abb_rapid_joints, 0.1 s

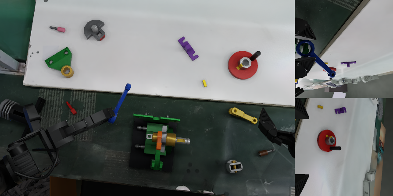R joints 29 -11 -34 -156 -6 69 43, 369 -335 116, 77 23 -60, 29 -96 0, 108. L joints 52 57 12 -137 120 18 8, 298 131 72, 51 -73 -45, 20 -41 89, 37. Camera 203 9 893, 18 2 -98, 9 -100 0
T_ROB_R: MoveAbsJ [28.7,-11.1,-34.3,-155.9,-6.0,68.7,42.8], vmax, fine, tool0;
T_ROB_R: g_MoveTo 107.8;
T_ROB_L: MoveAbsJ [51.9,56.9,11.8,-137.0,119.8,18.3,8.4], vmax, fine, tool0;
T_ROB_L: g_MoveTo 37.4;

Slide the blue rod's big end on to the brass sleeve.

T_ROB_L: MoveAbsJ [55.7,52.4,10.3,-139.5,123.3,16.4,8.9], vmax, fine, tool0;
T_ROB_L: g_MoveTo 0.0;
